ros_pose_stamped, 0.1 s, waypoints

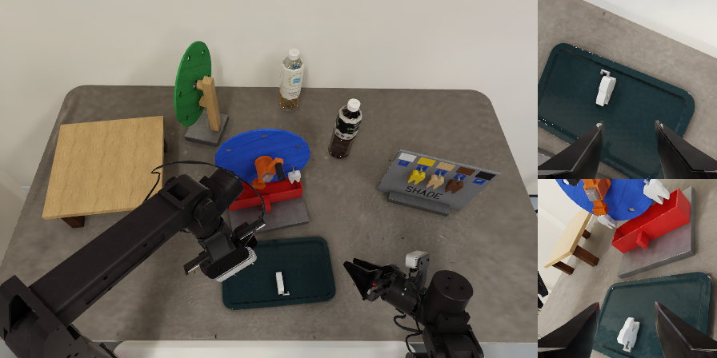R 212 -179 153, 63 72 -31, 35 -61 -71, 41. L 205 49 163, -25 -39 -89, -47 85 -24, 38. Camera 1 3 873, 50 -1 -87, 0 -100 1
right_pose: {position: {x: 0.2116, y: -0.1794, z: 0.1530}, orientation: {x: -0.808, y: -0.001, z: -0.388, w: 0.443}}
right_gripper: {position: 0.0413}
left_pose: {position: {x: 0.2052, y: 0.0489, z: 0.1633}, orientation: {x: 0.219, y: -0.946, z: 0.166, w: 0.172}}
left_gripper: {position: 0.0382}

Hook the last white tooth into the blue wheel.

right_pose: {position: {x: 0.2115, y: -0.1789, z: 0.1537}, orientation: {x: -0.809, y: -0.005, z: -0.388, w: 0.442}}
right_gripper: {position: 0.0427}
left_pose: {position: {x: 0.2199, y: 0.0119, z: 0.1207}, orientation: {x: 0.154, y: -0.970, z: 0.089, w: 0.163}}
left_gripper: {position: 0.0380}
